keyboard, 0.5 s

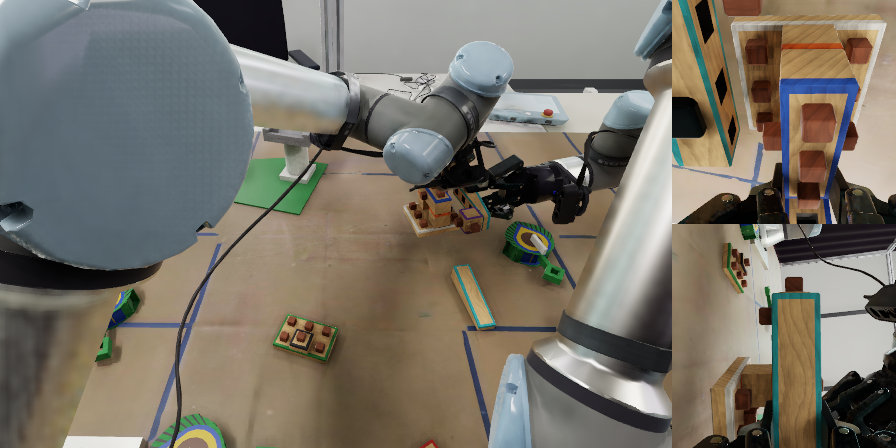R 257 447 577, -98 9 -17, -11 -99 7, 32. L 183 445 629, 0 89 46, -98 10 -18, 32. Camera 587, 0 67 75, 100 1 0

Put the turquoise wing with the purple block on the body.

R> x31 L> d4 s1 x32
